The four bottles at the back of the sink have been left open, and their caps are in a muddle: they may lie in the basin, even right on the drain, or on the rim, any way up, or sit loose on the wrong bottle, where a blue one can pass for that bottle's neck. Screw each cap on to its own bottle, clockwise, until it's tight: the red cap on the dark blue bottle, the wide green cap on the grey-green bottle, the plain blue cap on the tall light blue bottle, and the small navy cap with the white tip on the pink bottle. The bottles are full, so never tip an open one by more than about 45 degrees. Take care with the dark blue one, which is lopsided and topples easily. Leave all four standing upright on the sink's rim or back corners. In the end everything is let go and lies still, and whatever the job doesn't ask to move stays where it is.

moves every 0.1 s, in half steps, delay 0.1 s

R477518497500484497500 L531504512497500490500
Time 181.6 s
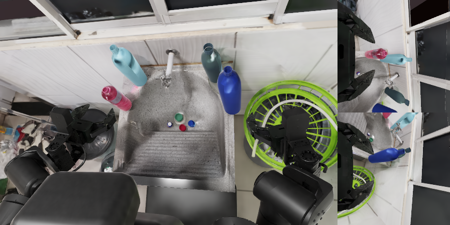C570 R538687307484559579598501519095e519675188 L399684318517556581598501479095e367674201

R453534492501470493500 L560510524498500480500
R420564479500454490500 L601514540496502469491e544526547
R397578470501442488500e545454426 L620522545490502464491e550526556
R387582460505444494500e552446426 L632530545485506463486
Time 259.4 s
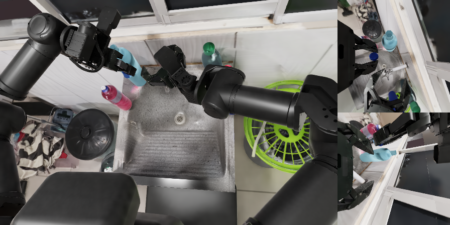C570 R439678358432536564569500573095e549620273 L423670346507598518593501462031e360614289

R387538511498448493500 L451420599539464489490e447458477
R415528512499460494500 L457442581536470493490
R440522512499474494500 L473462560529478492490
R473514509500490497500 L489490530515490494490
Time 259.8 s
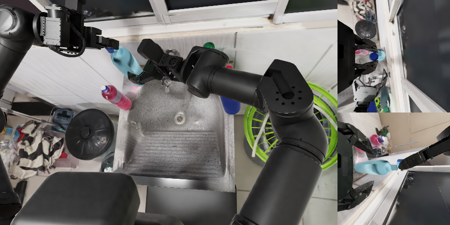C570 R422683359418540542546500589095e536622280 L415659362506591540598501482031e354608286

R491504505 L495510509e486494492
R503502502 L499510502e492488497
R503502502 L493500502
R503502502 L499496502
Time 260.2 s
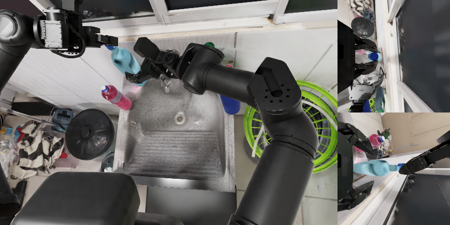C570 R419684359417540540543499590095e533622282 L414660364507590543599500485031e352608284

R503502502 L499496502
L499496502
hold
hold
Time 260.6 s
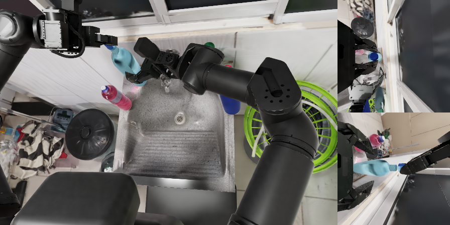C570 R419684359418540540543499590095e532622282 L414659364507590544599500485031e352607284

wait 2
R487506507 L500502500503498500490
R473514512 L500506500
R449522516 L502510497
R436526521 L503506500503500500490
R444520517
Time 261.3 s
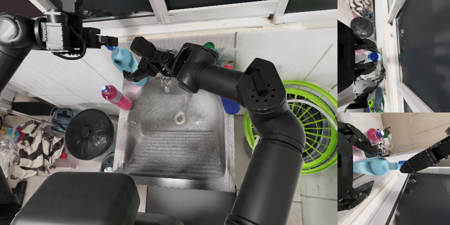C570 R414688363418541541544499590095e526625283 L414660364506589545599501485031e351608284

R458514508 Le494488495
R479506504499498502468 Le495486496
R488500499499498502468
R497498500500500500473
